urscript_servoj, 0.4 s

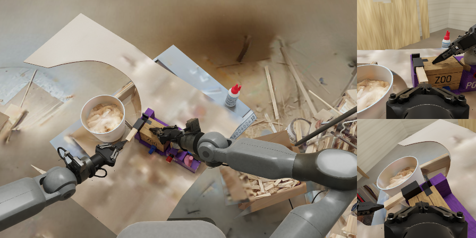R joints 35 42 -90 110 119 -3 9, 525 43 99, 45 71 -54, 59 -70 -41, 0. L joints 126 19 -61 -122 -76 -6 -10, 475 135 105, 67 -60 -43, -68 -74 -3, 0. Camera 70 -43 1113, 44 -2 -90, -3 -100 1
servoj([0.6110, 0.7390, -1.5674, 1.9163, 2.0684, -0.0603, 0.1601]) # right
rq_move(255) # right
servoj([2.2035, 0.3243, -1.0723, -2.1293, -1.3252, -0.1079, -0.1671]) # left
rq_move(255) # left

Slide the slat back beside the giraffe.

servoj([0.6096, 0.7415, -1.5701, 1.9146, 2.0714, -0.0646, 0.1645]) # right
servoj([2.2198, 0.3611, -1.0895, -2.1103, -1.3507, -0.1211, -0.1784]) # left
